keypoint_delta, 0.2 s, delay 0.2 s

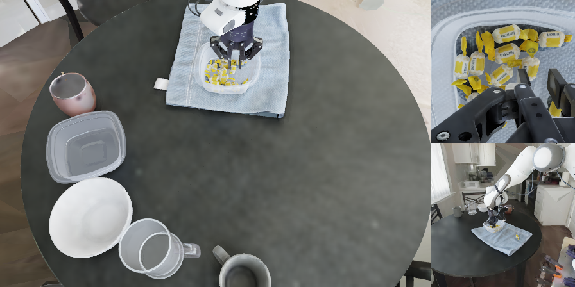R 51 609 552, 0 100 2, 100 0 -6, 24. Camera 655, 0 89 45, 100 0 0

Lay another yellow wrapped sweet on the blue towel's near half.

R500521500501501496501500496
